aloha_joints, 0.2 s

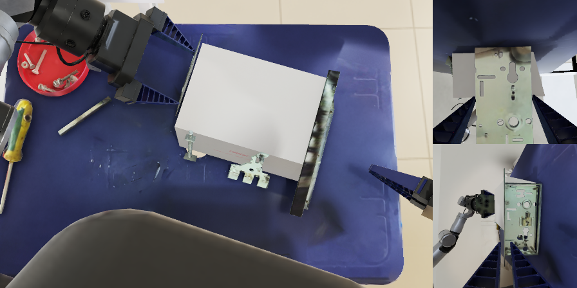R joints -31 -47 41 -40 -151 81 -133, 355 -197 114, 27 93 -25, 3 -26 -96, 17. L joints -48 28 -2 -23 86 87 26, 415 134 85, 1 -82 -57, 100 2 -1, 90. Camera 137 -16 906, 22 7 -97, 31 -95 0
[-0.845, 0.486, -0.038, -0.403, 1.496, 1.523, 0.459, 0.87, -0.542, -0.820, 0.708, -0.697, -2.628, 1.411, -2.315, 0.16]

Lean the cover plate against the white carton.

[-0.852, 0.487, -0.054, -0.383, 1.510, 1.515, 0.468, 0.68, -0.542, -0.820, 0.708, -0.697, -2.628, 1.411, -2.315, 0.17]
